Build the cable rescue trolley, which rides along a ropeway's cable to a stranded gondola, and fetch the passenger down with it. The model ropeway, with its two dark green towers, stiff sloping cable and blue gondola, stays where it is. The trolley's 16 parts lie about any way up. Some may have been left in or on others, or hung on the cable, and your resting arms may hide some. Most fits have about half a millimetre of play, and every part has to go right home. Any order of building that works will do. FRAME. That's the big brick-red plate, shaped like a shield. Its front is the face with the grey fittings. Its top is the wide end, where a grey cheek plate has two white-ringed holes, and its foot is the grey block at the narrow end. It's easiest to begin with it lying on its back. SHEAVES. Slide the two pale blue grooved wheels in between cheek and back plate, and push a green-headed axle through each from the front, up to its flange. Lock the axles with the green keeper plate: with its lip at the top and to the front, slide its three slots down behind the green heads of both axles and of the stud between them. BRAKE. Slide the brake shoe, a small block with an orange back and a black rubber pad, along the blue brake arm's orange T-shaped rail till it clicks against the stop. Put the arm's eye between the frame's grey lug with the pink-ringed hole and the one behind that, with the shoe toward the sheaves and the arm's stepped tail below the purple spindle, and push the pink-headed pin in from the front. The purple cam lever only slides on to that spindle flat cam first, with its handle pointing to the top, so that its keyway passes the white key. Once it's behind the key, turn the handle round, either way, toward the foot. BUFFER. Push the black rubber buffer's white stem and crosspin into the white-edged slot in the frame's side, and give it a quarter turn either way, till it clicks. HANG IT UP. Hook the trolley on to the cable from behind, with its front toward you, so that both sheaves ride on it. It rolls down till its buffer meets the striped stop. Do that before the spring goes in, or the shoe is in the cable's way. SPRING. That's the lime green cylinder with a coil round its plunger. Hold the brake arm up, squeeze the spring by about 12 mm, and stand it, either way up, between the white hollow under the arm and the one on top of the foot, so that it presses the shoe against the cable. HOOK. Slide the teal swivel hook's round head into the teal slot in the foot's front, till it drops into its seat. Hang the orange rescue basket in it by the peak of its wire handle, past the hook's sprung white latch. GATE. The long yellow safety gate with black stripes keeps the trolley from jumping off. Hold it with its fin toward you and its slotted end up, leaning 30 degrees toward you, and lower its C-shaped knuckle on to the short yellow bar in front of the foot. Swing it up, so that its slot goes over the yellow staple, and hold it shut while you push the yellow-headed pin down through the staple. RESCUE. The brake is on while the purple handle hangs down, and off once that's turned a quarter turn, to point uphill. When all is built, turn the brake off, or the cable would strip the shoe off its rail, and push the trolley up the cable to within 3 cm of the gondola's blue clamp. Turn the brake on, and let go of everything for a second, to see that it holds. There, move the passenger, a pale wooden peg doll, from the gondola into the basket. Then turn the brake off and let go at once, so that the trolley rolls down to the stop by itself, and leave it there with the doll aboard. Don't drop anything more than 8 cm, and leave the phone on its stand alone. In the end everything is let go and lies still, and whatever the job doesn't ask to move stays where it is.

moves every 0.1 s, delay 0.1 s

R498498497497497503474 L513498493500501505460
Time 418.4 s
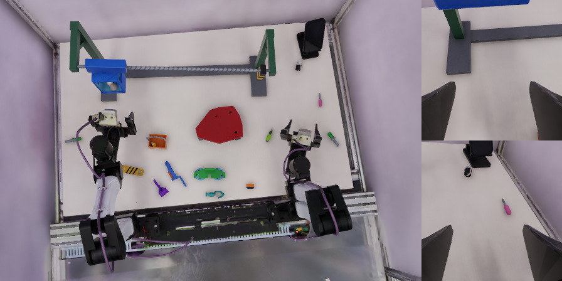C579 R583818326524501597595480477086 L416808333505523597600500495086

R496496495493495505474 L527497487500502510460
R493493493491492508481 L539495480499503514465
R493499496490493507500 L528492483500502512491
R490511498484492507500 L521492482500500514495
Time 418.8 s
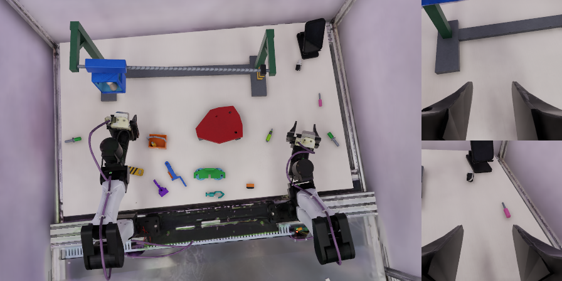C579 R583810324520498598597486480060 L429807330510523597599508488040

R488517497480490507500 L520497481499498515500
R488508494482489509500 L529500477498499517500
R490498496489492508500 L522500481499499514500
R487500496488491509500 L517498482499498515500
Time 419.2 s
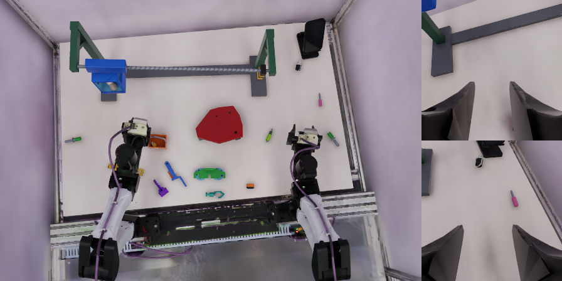C579 R581813323514513598598487487060 L438805325510524596597518485040

R486504495486490509500 L517499481499497516500
R486498493486489511500 L526499477498498518500
R489492495491492509500 L519497482500498514500
R487489495492491510500 L515494484500496514500
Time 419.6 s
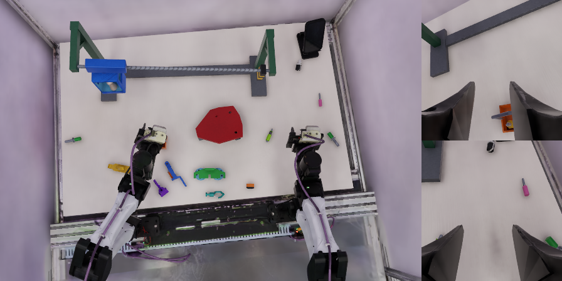C579 R579815321506526596600493495060 L448806319511527596593531481040

R486492494490490510500 L516491484501496515500
R487491493489489511500 L526488481501498517500
R489488495493491509500 L520486487502498513500
R486489494492490510500 L517487490502496514500
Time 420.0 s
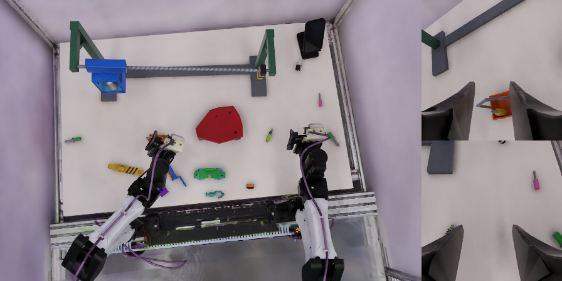C579 R578813319498535594600501502060 L457805313510529595587544478040

R485490493491489510500 L519492489501496515500
R485486493490489511500 L528493486501498517500
R485484493489489512500 L535497487501500518500
R483486491488488512500 L532501490501498519500
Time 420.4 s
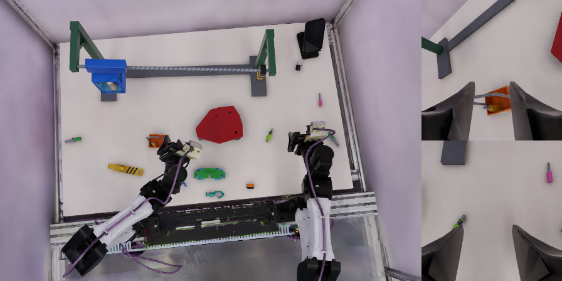C579 R575811316487544589599510510060 L469805308508530595578557475040

R484488490488488512500 L530504493502497519500
R484488488488487512500 L531507495502498519500
R484488488488487512500 L531508496502499518500
R484487488489486512500 L532507497503499517500
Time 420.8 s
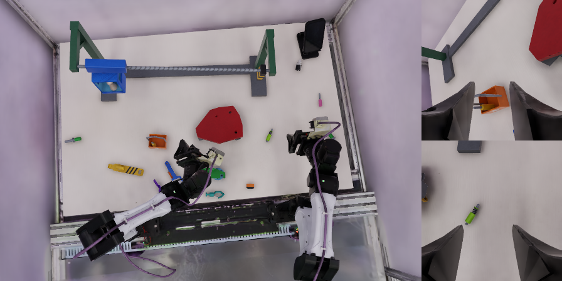C579 R573810314476552582597521514060 L479809306505533594567569472040

R483486488490486512500 L534508497503499517500
R484486487490486511500 L535508496503500518500
R484485487490486511500 L535509497502500518500
R484485488490486511500 L534509496502500518500
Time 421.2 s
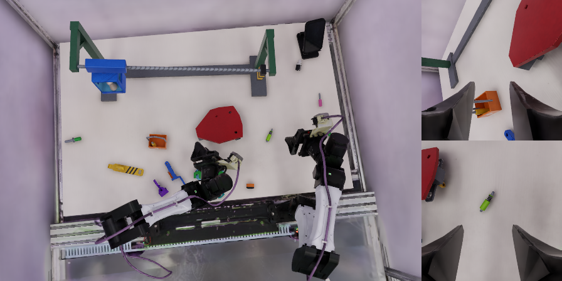C579 R571808311464559572592533519060 L492815304503533594554579470040

R484485487490486512500 L534509496502500518500
R484486487490487511500 L531509495502500518500
R487486489494489509500 L520505496502500515500
R489488492497492507500 L515504497502499514500
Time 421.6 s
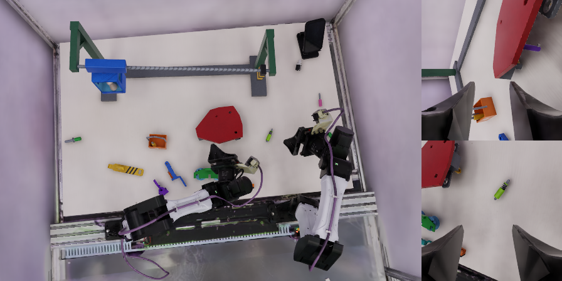C579 R568807309452563561587544522060 L504820303502534594540586468040

R492488494500494505500 L511501497502499512500
R494488497502496503500 L514500498503499511500
R495488500503496503500 L513501497502500511500
R496488501503497502500 L509500497502499510500
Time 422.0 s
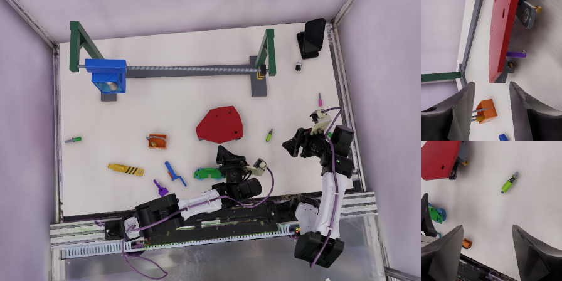C579 R567807306448564557585548523060 L510823303500534594532589468040

R497489502503497502500 L507499498503499509500
R498493501 L506497498503499508500
R498498500 L505498498503499507500
L506498498503499507500
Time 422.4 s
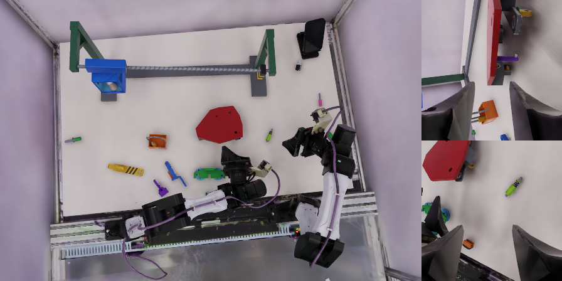C579 R566803307446561557583548527060 L513825302500534594526591467040

L506497498503499506500
L503496498503499506500
L501494499502498505500
L499493499503498504500
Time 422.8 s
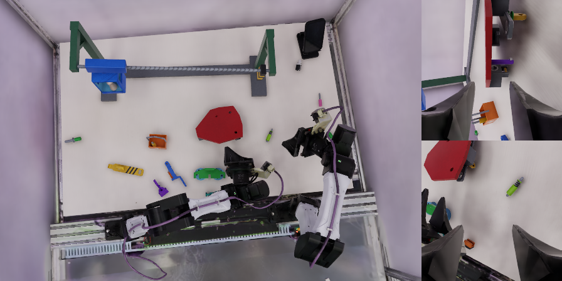C579 R566803307445561557583549527060 L515826302499534594523592467040

L499493500503498503500
L498495499503498503500
L498495499503498503500
L498496499502498503500
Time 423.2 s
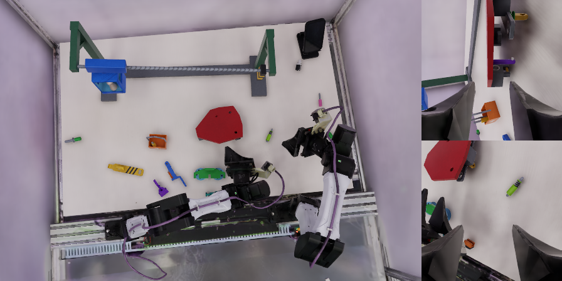C579 R566803307445561557583549527060 L515825302498534594522592468040

L499497499
L499498500
hold
hold
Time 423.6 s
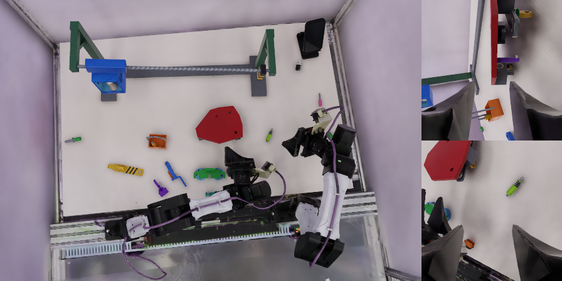C579 R566803307445561557583549527060 L514824302496532595520593470040

hold
hold
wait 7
L499506513501500499488
L499510523501500500488
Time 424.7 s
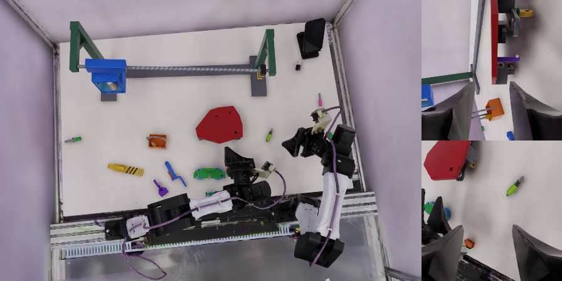C579 R566804307445561557583549527060 L514824302496532595520593470039

L498513530502500500491
L496514530
L497511526
L499508520
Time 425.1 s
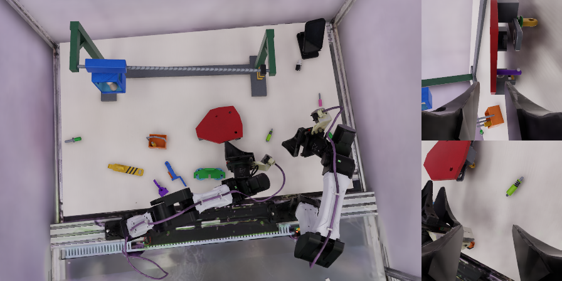C579 R566804307445561557583549527060 L514827309494530595521594472029

L500508516
L499508515
L498508514
L498508513
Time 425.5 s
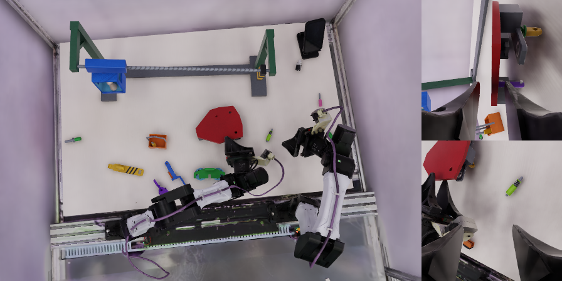C579 R566804307445561557583549527060 L514828314495529596521594473029

L499506510
L499507509
L500507509
L500507508
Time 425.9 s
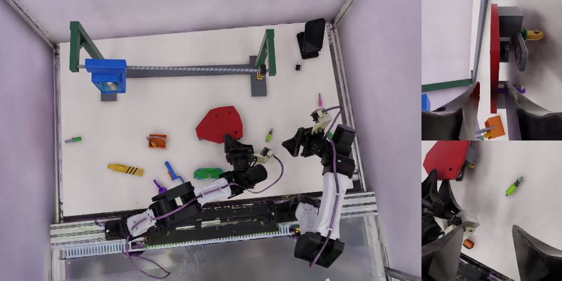C579 R566804307445561557583549527060 L514829315495529595520594472029

L499506507
L500504506
L500502505
L500502505
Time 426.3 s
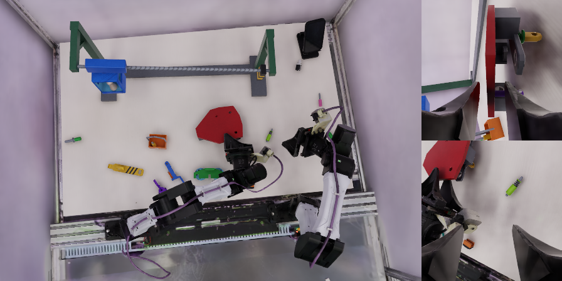C579 R566804307445561557583549527060 L514830316495529595520594472029

L500502504
L499502504
L499502502
L499503500
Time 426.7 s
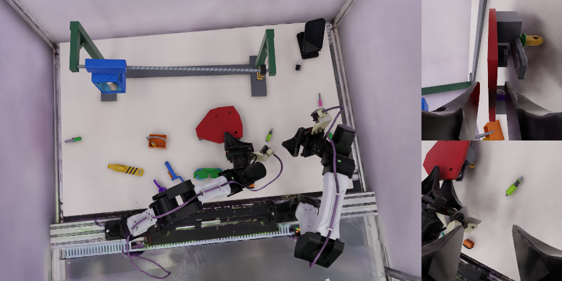C579 R566804307445561557583549527060 L514830318496530595521594472029

L498502499
L498502499
hold
hold
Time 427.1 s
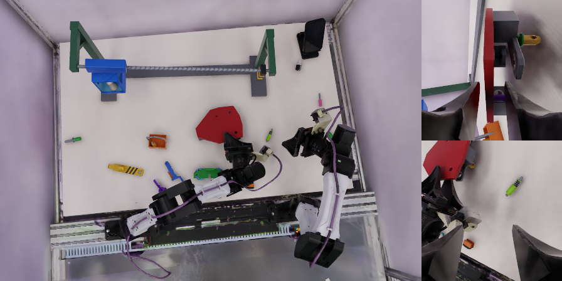C579 R566804307445561557583549527060 L514831317497530595520594471029

hold
hold
L500499500500499500471
L500499500500499501471
L500499500500499501482
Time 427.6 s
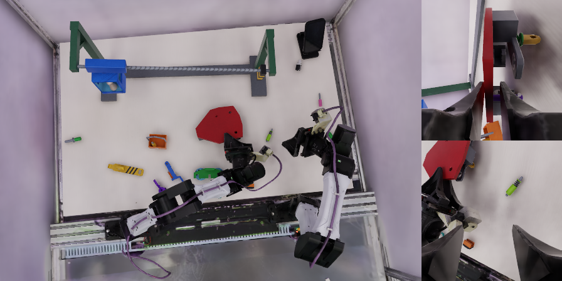C579 R566804307445561557583549527060 L514830317497530595520594471013

L500500499500500500493
L500500499500500500492
L500500499500500500492
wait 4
L500485499
L500470499
L499457499499499499492
L498449499497499495492
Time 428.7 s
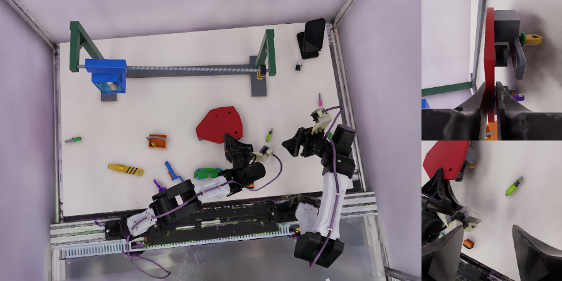C579 R566804307445561557583549527060 L514830317496531595518594470008

L498440499496498489492
L498441500495496482492
L497444501494495478492
L494452501492494475492
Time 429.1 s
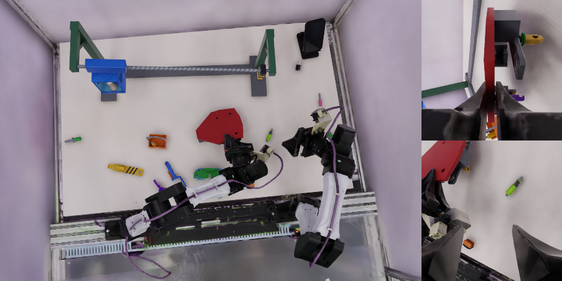C579 R566804307445561557583549527060 L514824316498541591524589461008

L492459500491494475492
L493462499490494475492
L495460499490494474492
L498456500491494472492
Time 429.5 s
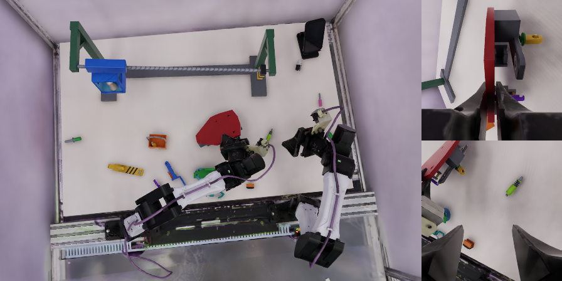C579 R566804307445561557583549527060 L511821314502555584545574450008

L499456500491495471493
L500458499491495471492
L501459499491496471492
L503460498490496471492
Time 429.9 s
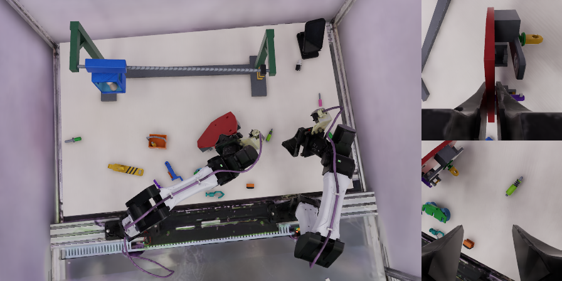C579 R566804307445561557583549527060 L509818314508563577561558446008

L504460498490497470492
L505460498490497470492
L506460497490498469492
L507459497491497469492
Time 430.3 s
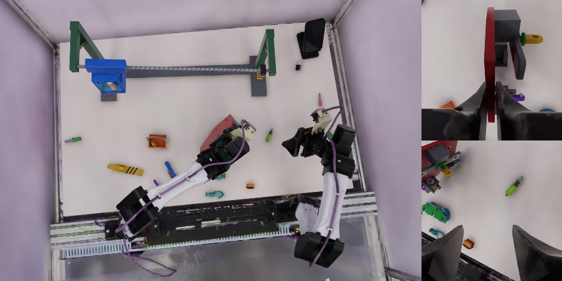C579 R566804307445561557583549527060 L507815312519573566576532443008

L507458498491497469492
L506459498492497469492
L506460497492498469492
L506461497492498469492
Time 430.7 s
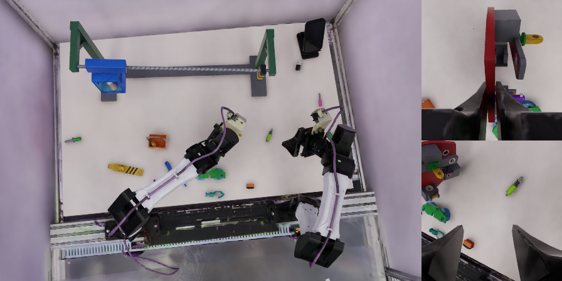C579 R566804307445561557583549527060 L506812312529576558583510445008

L507461496492498468492
R486501498503503502500 L510460497493499469492
R471503496507505504500 L511460498495499470492
R460503495510507505500 L514458500497500472492
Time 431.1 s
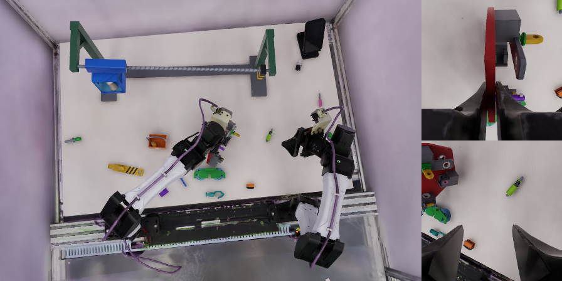C579 R564805306445561557583549526060 L503811310539578549587486452008

R457497500513510506500 L515457501499500472492
R460494507514513507500 L514456502499500471492
R464495511513516507500 L514455503500500471492
R465495512513518508500 L509456509500501471492
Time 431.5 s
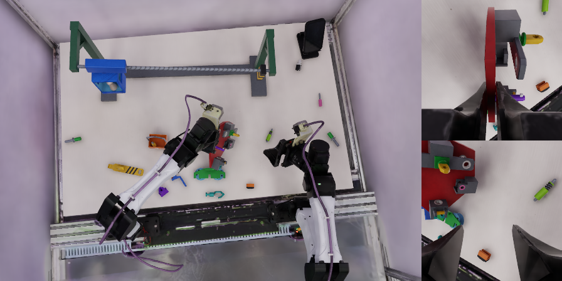C579 R548808300443553563581550532060 L502810309548577543586469460008

R466492514514520508500 L506457516501501471492
R468490515516521509500 L503459519502502471492
R470487517516523510500 L497462525502502472492
R471484518518524511500 L494465529502503472492
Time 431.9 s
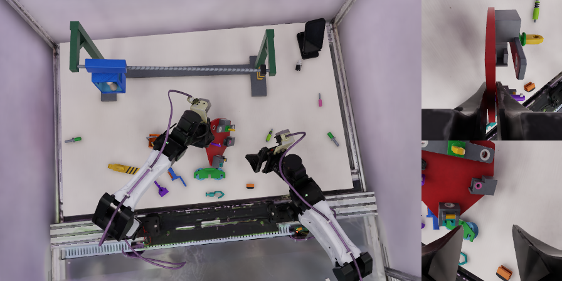C579 R534812297444546569580551532060 L498810312556573540583453469008

R470481518518524512500 L493466533503504472492
R469483518518524513500 L491472536503504473492
R470483517517524513500 L492479535501505475492
R473481516517523514500 L493482531500507476492
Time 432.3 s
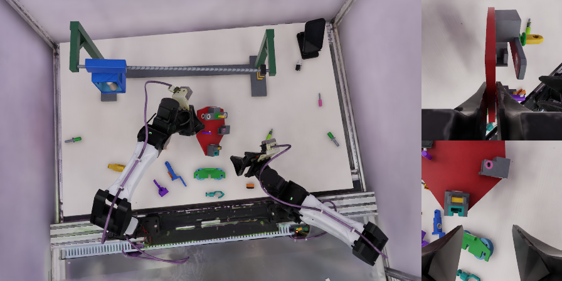C579 R521814297450536579582550530060 L489808322564565541576439478008

R481477515515520515500 L499478523503508479492
R484475513514518515500 L508468516507509482492
R487475511512515514500 L516459510511509484492
R485477507511512513500 L519456507512509485492
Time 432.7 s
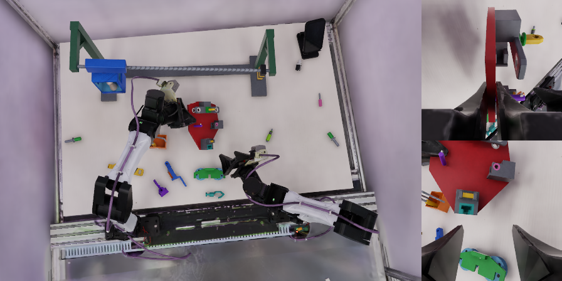C579 R513816298459525588583550525060 L482814328568563537571431486008

R487480506509511511500 L519458506512509487492
R488479506508509511500 L517460506511508488492
R490479505507508510500 L516461506511508488492
R490479504506507509500 L515464505510507489492
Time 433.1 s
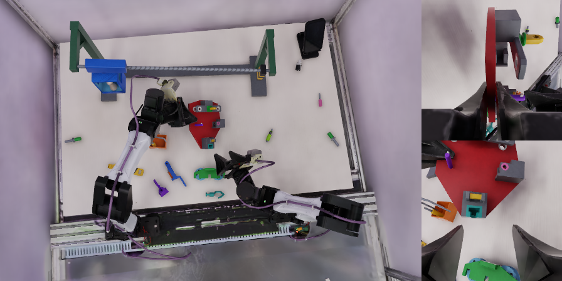C579 R508816298463517591582553523060 L484811329572559538568428482008

R489480503506507508500 L512472503508506491492
R488481503506506507500 L509481499505505494492
R489482503506506506500 L505487497503503496493
R492482504505505505500 L503492497502502498492
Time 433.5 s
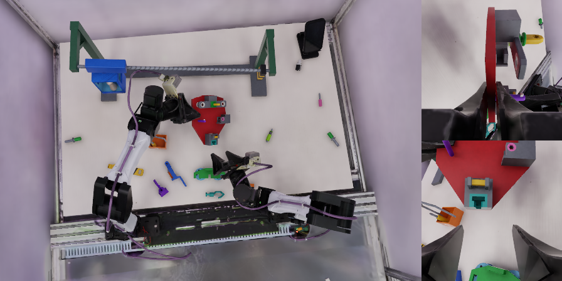C579 R506815298465514593581555522060 L487806331577552538562425476008

R495482503504504504500 L501495498
R497483503503503504500 L500496498
R497485503503503503500 L500497499
R497486502503503502500 L499498499
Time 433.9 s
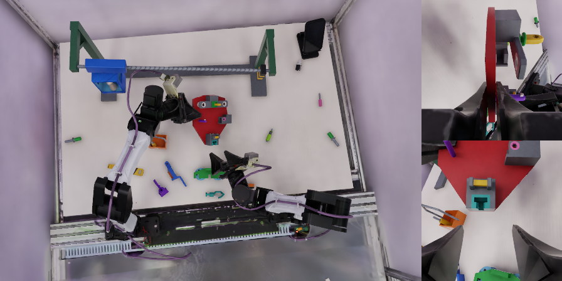C579 R505814299466512593580556522060 L487804331579550537560424474008

R497486502503503502500
R498489502502502502500 L499502499
R499494501 L499503500
R501498501 L499503500
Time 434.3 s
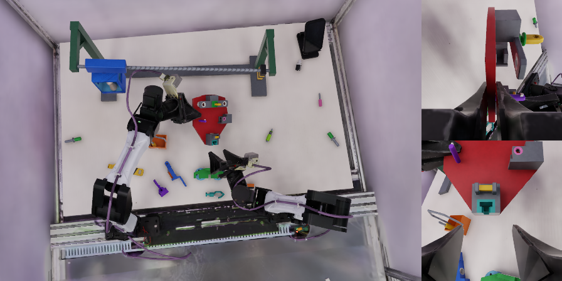C579 R504811299468509594579558521060 L488803330579549537560425473008

L499503500
L499503500
L499503500
R496499513501501500500 L499503500
R493500523 L499503500
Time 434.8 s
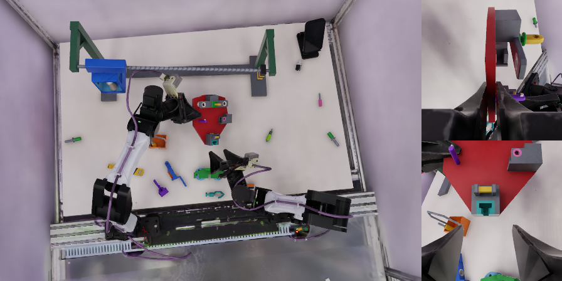C579 R504811299468509595579557521060 L488803330579549537560425473008

R490501530502501499500 L499503500
R490503526 L499503500
R489502519 L499503500
R489500515501497500500 L499503500
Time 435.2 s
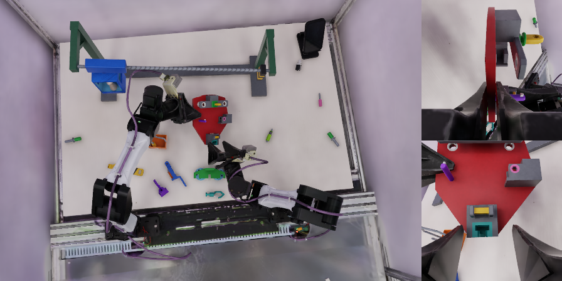C579 R503811308473507596581556518060 L488803330579549537560425473008

R490501513500497500500 L499503500
R492503511500497500500 L499502500
R493504510500497500500 L500502500
R494504510500497500500
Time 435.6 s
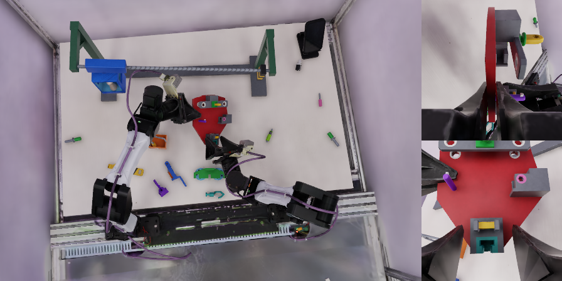C579 R501810312473507596580557518060 L487803330578550537560425474008

R494504508499497499500
R494503507499497500500
R494504507499497500500
R495507505499497499500
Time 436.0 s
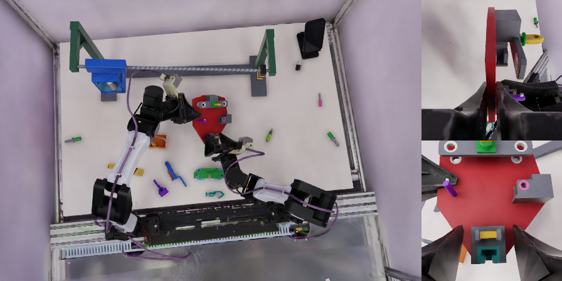C579 R500810314473506596580557519060 L487803330578550537560425474008

R496508503499497498500
R497506501499497499500
R497504501500497500500
R497504501
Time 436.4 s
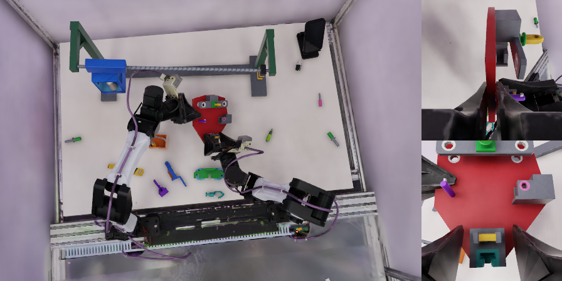C579 R500811315473507596580556519060 L487803330578550537560425474008

R498504501
R499504501
R499503500
R500503499
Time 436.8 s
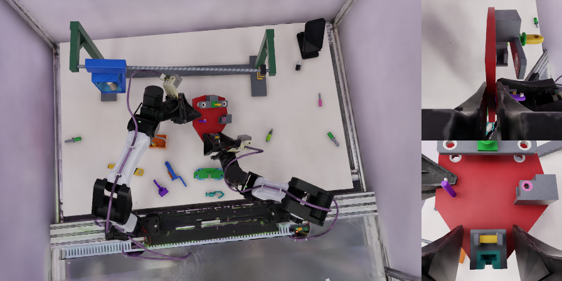C579 R499811315471506595580557521060 L487803330578550537560425474008

R500503499
R501503499
R502503499
R502502499
R502502499
R502502499
R502502499
R502502499
